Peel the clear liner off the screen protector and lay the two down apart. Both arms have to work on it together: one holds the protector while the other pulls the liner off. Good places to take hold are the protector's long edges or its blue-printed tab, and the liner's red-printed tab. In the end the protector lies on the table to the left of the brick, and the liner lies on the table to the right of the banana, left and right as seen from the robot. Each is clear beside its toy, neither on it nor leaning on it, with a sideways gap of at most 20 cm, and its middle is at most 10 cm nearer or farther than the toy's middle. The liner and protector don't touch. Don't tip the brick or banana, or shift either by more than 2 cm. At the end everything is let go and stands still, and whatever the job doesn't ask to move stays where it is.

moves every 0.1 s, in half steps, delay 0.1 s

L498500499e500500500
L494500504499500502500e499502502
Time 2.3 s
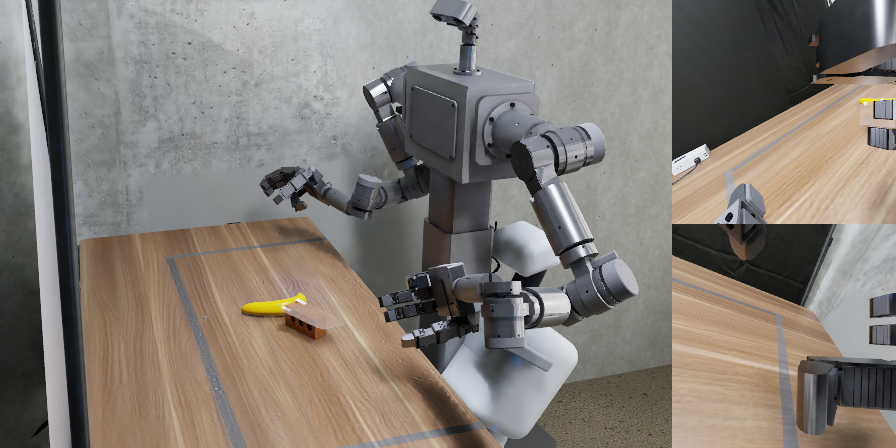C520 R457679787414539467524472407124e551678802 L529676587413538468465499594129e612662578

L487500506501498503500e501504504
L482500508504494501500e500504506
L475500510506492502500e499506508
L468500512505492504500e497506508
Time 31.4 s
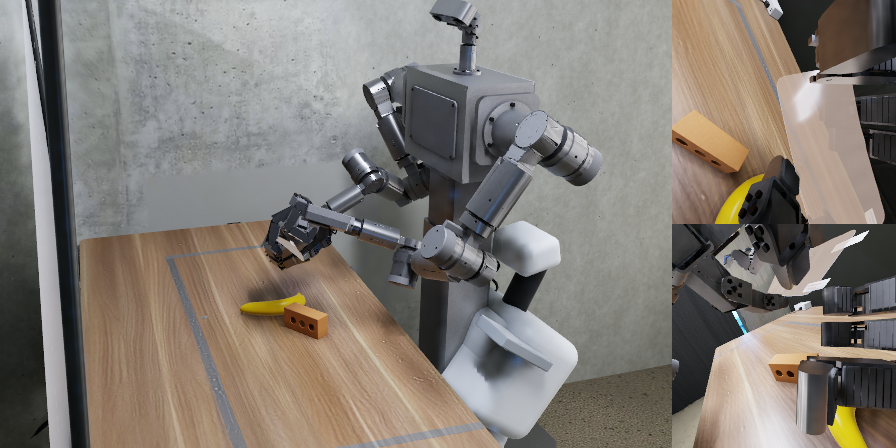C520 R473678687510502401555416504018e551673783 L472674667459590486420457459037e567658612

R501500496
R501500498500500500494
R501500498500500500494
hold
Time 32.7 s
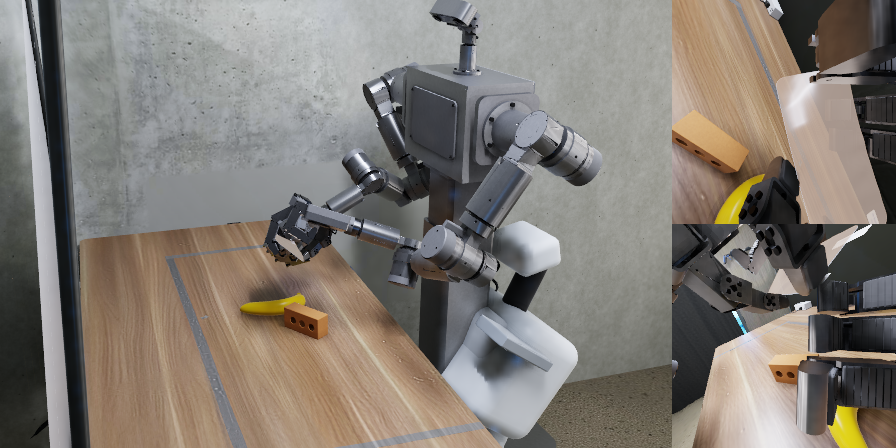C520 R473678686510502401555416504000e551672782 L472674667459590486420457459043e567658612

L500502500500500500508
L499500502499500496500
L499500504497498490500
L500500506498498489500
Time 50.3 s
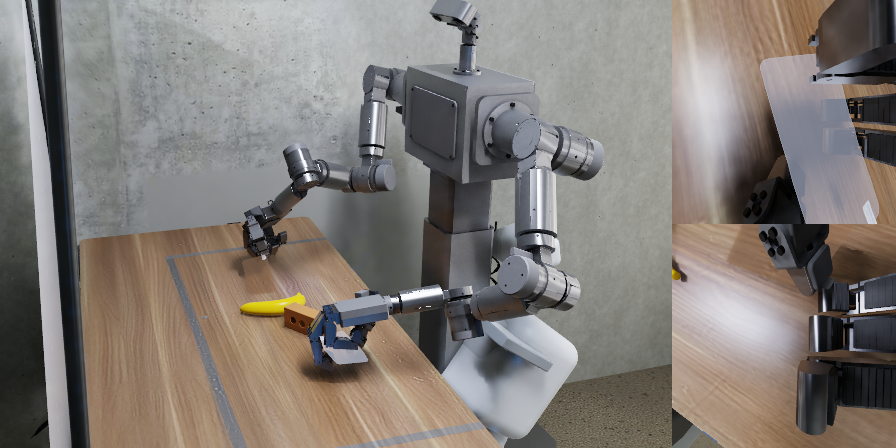C520 R451710746515588455511453413000e514663777 L502714615500600502418502443031e599656577

R501506504508500501500 L500504500
R501506504508498501500 L500504500
R501506504506498500500
R499504504506500500500 L500502500
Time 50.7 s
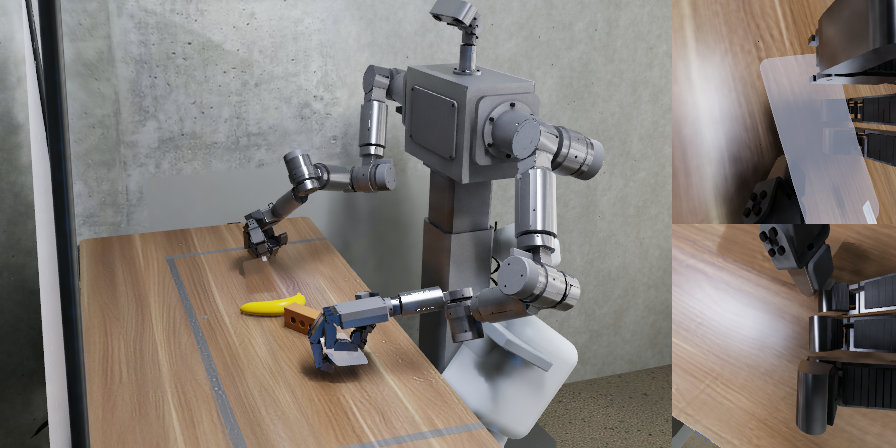C520 R451712748515591461512459410000e514662775 L502715615500600502418502443031e599656578

R499504504506500500500
R499504504506498502500 L500502500
R501504504 L500504500
R501504504504500499500
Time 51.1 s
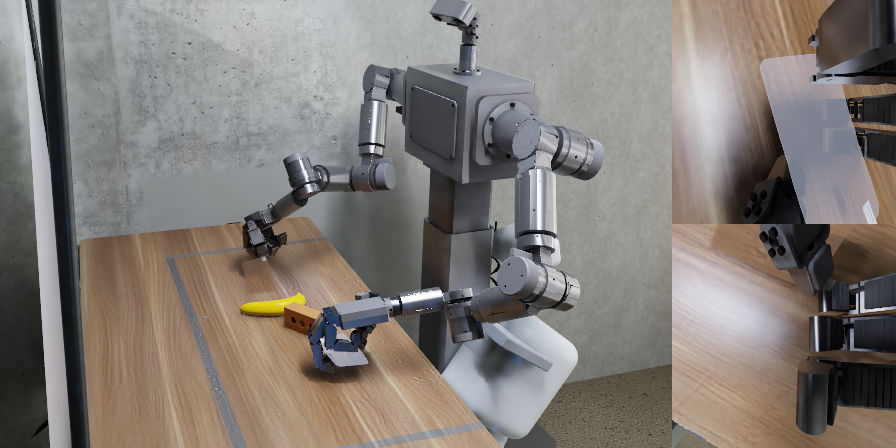C520 R450712748515592464513462408000e514661775 L502715615500600502418502443031e599656578

R501504503506500500500
R501504503 L500502500
R499504502504498501500
R501504503506498500500 L500502500
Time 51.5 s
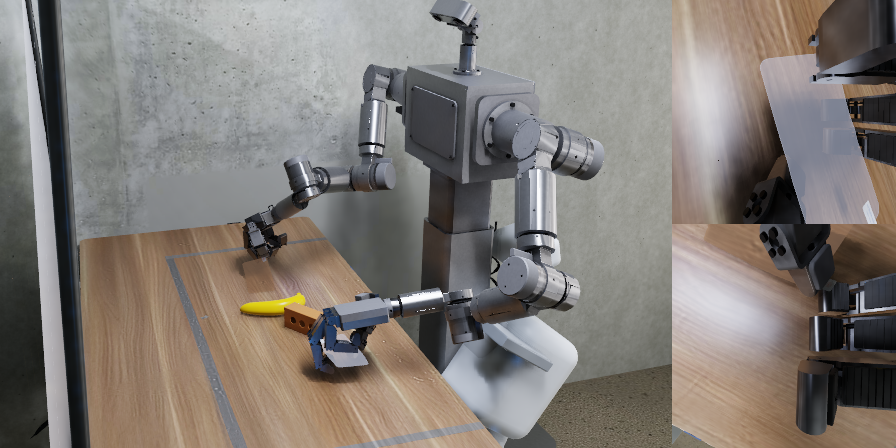C520 R450713749514593467513465407000e514661774 L502715615500600502418502443031e599656578

R501504504
R499504502504500501500 L500502500
R501504503504500501500 L500504500
R501502503504498499500
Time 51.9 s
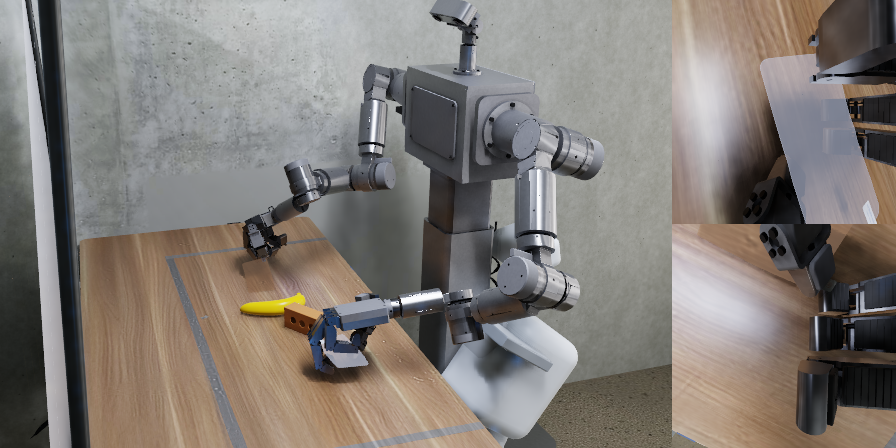C520 R450714750513595470513468406000e513661774 L502716615500600502418502443031e599656578

hold
hold
hold
hold
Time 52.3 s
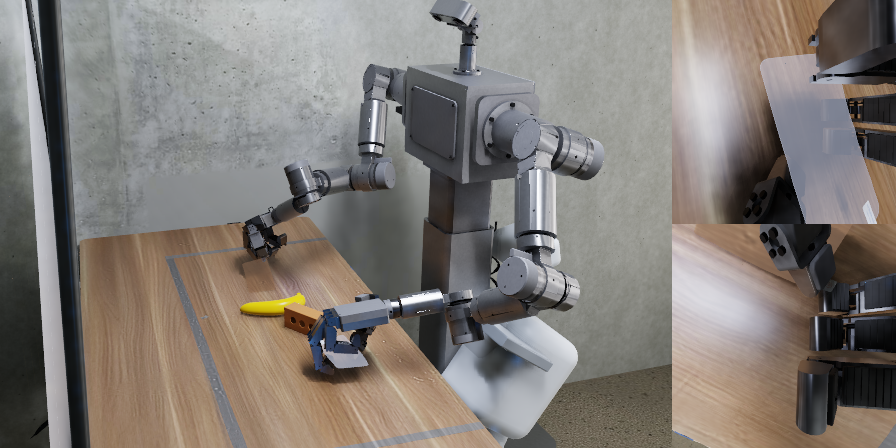C520 R450714750514595472514470406000e513661774 L502716615500600502418502443031e599656578

R500500500500500500514 L500498500500500500515
R500500500500500500509 L500496500500500500515
R499500502500500500515 L500494500500500500523
R499498502500500500509 L500492500500500500518
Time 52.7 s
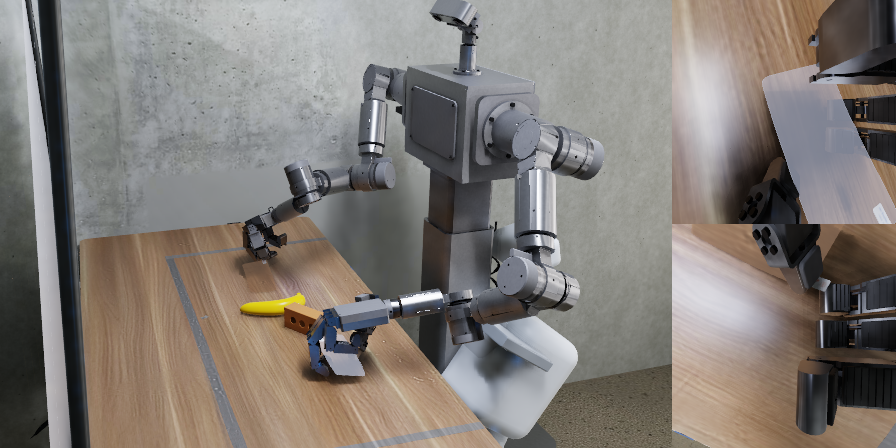C520 R450714750514595472514470406010e513661774 L502716616500600502418502443046e599656578

R499498504500500500515 L500490500500500500524
R500496506500500500512 L498488499500500500518
R499492508500500500513 L497486497500500500526
R498490512500500500509 L495484496500500500520
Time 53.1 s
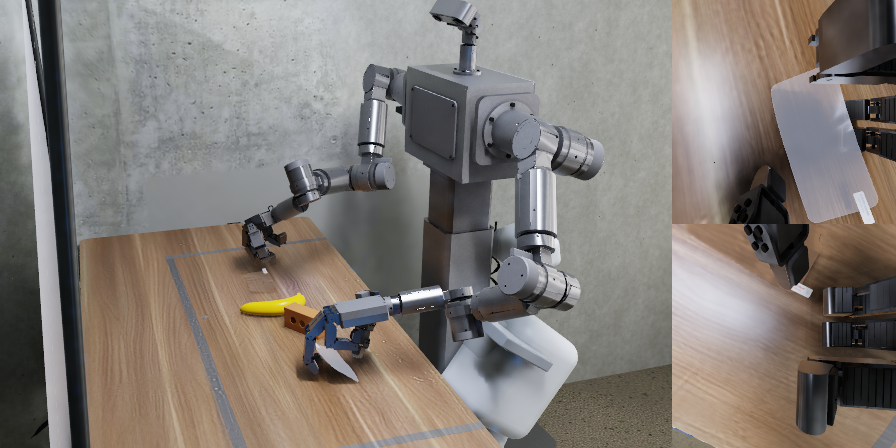C520 R450712751514595472514470406030e513661775 L502713616501600503418502443084e599655577

R497482514500500500511 L493480495500500500525
R498478512500502500508 L493478495500500500518
R498476510499502502506 L497476497500498500514
R499472508 L499474497500498500508
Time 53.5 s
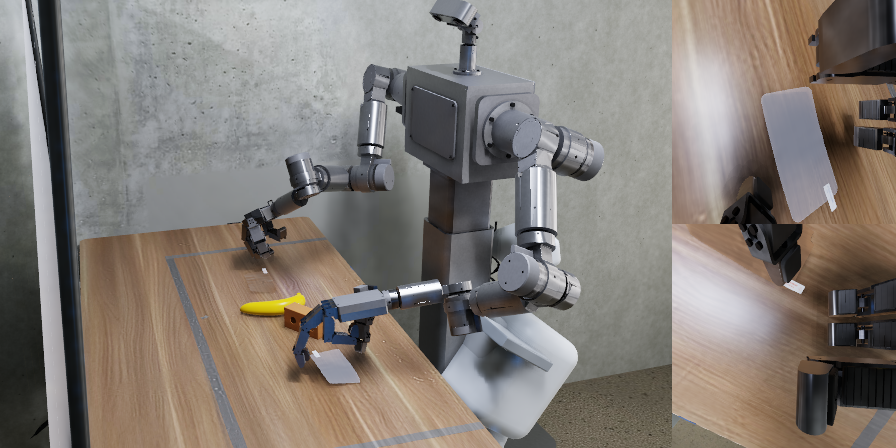C520 R450708754514595472514470406040e513662776 L501709615501600502418502443112e598654576

R497476508e510502495 L498476499
R498478506e514500490 L498476499
R499476502 L500472500
R499474502 L500472500
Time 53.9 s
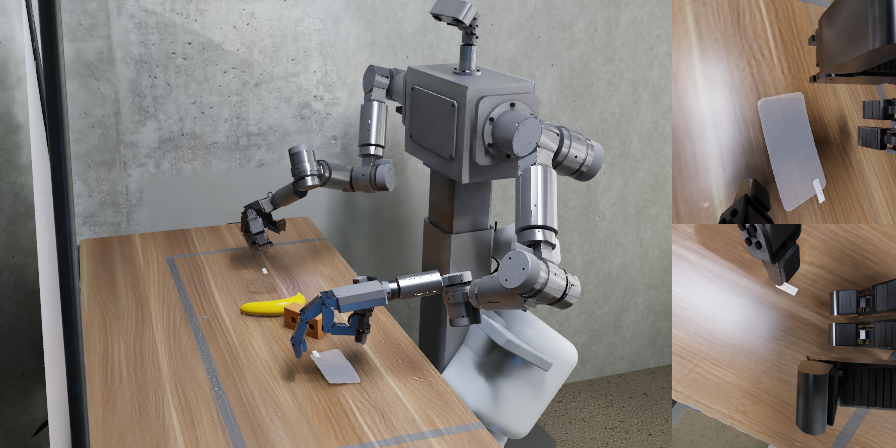C520 R449704755513595472514470406041e514662776 L501704615501600502418502443114e598653575

R499480502 L500480500
R499490502 L500490500
R500498500e511500493
Re511500493
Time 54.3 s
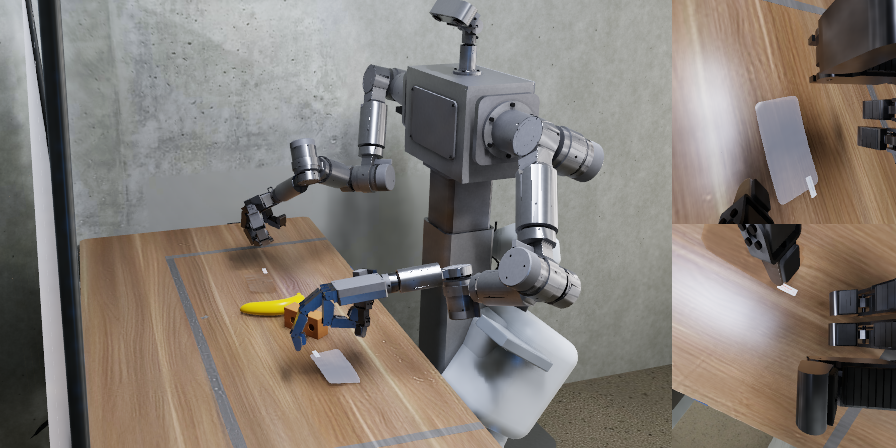C520 R449701755513595472514470406041e513662776 L501701615501600503418502443114e598652574

hold
hold
hold
hold
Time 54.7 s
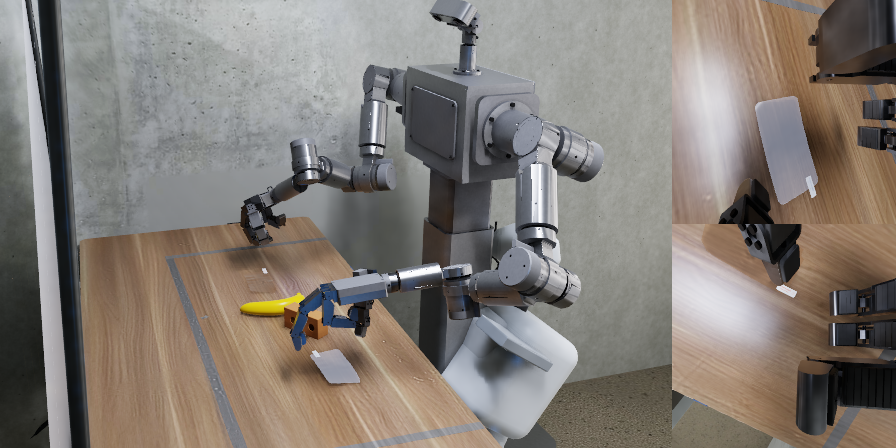C520 R449701755513595472514470406042e514662775 L501701615501600503418502443114e598652574

hold
hold
hold
hold
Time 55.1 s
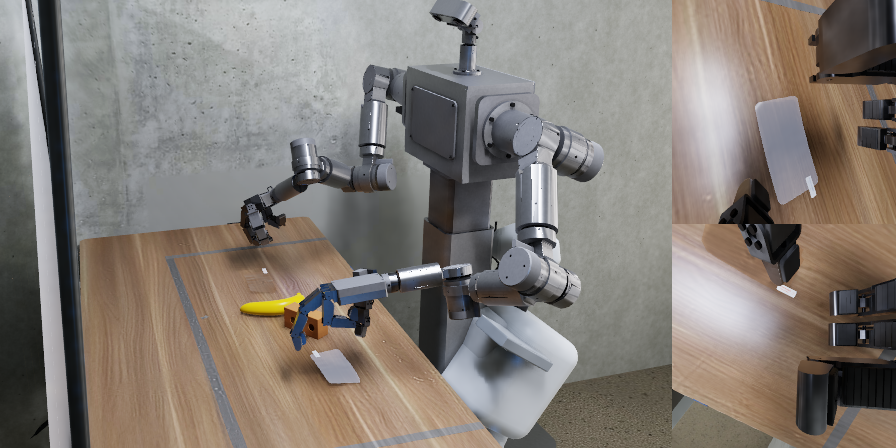C520 R449701755513595472514470406042e514662775 L501701615501600503418502443114e598652574

hold
hold
hold
hold
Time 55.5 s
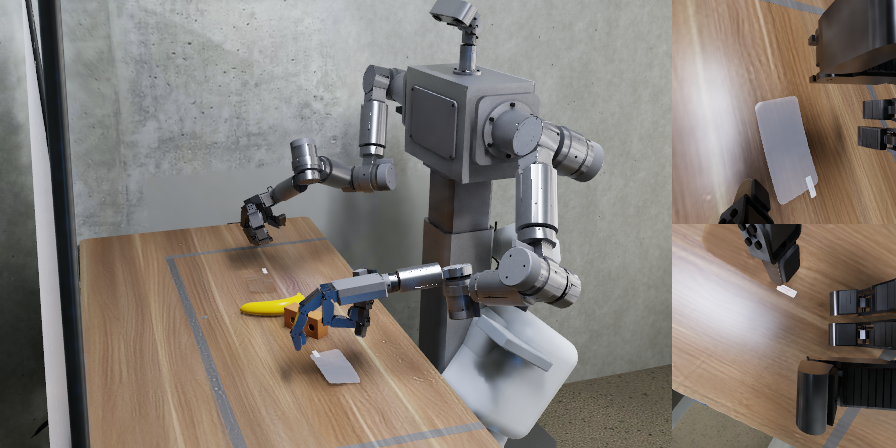C520 R449701755513595472514470406042e514662775 L501701615501600503418502443114e598652574

hold
hold
hold
hold
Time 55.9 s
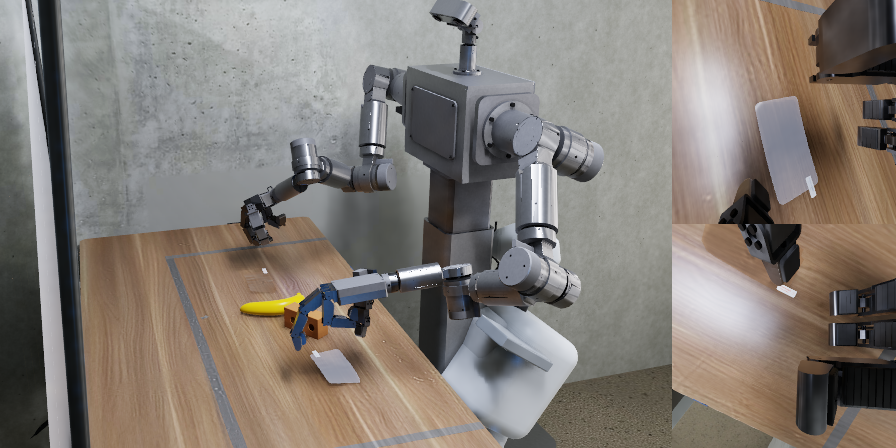C520 R449701755513595472514470406042e514662775 L501701615501600503418502443114e598652574

done
